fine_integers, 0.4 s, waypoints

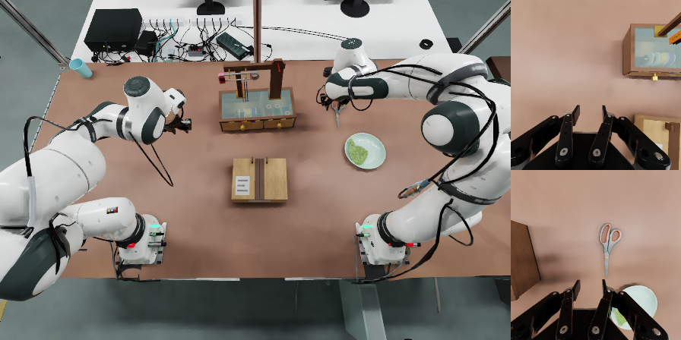R 568 -359 125, -1 -13 -99, -5 -99 13, 50. L 386 333 219, 21 1 -98, 7 -100 0, 50. Camera -110 8 1027, 37 1 -93, 0 -100 -1
56810,-35897,12522,30081,-707,-115,5008,38596,33326,21885,-31149,-1087,-3382,5032

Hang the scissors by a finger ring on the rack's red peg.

60525,-40462,10428,31095,-2578,2,4984,38596,33326,21885,-31150,-1086,-3377,5011
